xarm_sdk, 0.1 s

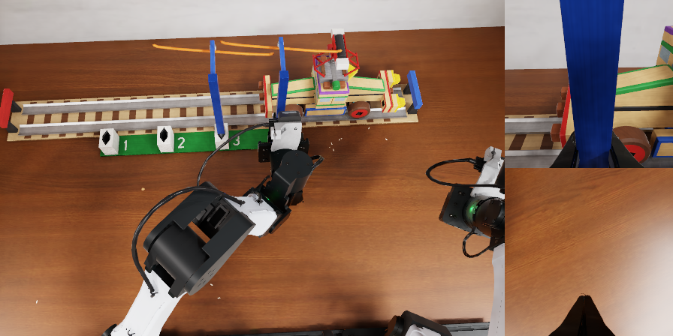R 223 -354 185, 35 -16 -92, -42 -91 0, 0. L 462 -52 102, 99 2 -13, 2 -100 0, 16. Camera 29 22 899, 37 -1 -93, -4 -100 0
right.set_servo_cartesian([222.9, -354.4, 184.5, -179.9, -22.9, -24.8])
right.set_gripper_position(0)
left.set_servo_cartesian([461.9, -52.3, 102.4, 178.1, -82.5, 2.8])
left.set_gripper_position(150)

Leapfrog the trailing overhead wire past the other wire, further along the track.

right.set_servo_cartesian([223.1, -354.5, 184.7, -179.9, -22.9, -24.8])
left.set_servo_cartesian([459.1, -51.3, 95.4, 183.5, -81.8, -2.2])
left.set_gripper_position(0)
